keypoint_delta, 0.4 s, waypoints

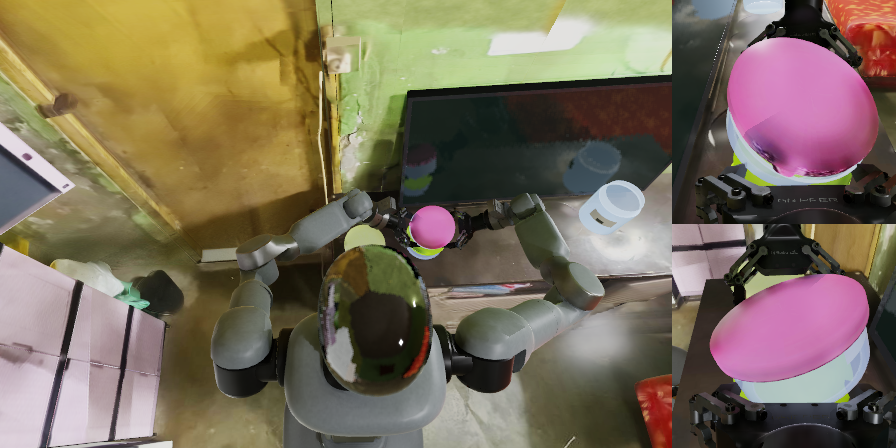R 338 1251 610, -76 64 6, 7 -1 100, 102. L 269 1250 612, 77 64 1, 2 -1 -100, 102. Camera 1343, -1 89 46, 100 2 0

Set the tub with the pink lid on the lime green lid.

R500502499501501500501502500 L498501501499501501499501501
